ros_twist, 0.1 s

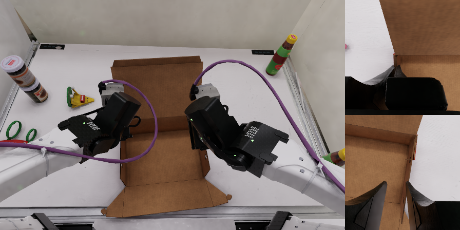R 262 -97 155, 68 15 -72, 24 -97 2, 31. L 305 140 103, 69 7 -72, 10 -100 0, 5. Camera -1 5 702, 51 -4 -86, -2 -100 4

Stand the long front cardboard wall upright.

right_twist: {linear: {x: -0.074, y: 0.067, z: -0.017}, angular: {x: -0.20, y: 0.00, z: 0.69}}
right_gripper: {position: 0.032}
left_twist: {linear: {x: 0.000, y: 0.000, z: 0.000}, angular: {x: 0.00, y: 0.00, z: 0.00}}
left_gripper: {position: 0.000}
